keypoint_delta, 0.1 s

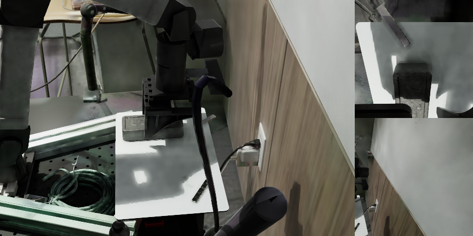R -64 588 712, -6 100 -2, 11 -1 -99, 74. Camera 674, 0 63 78, 100 0 0

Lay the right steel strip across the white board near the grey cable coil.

R525466469508499458515502550
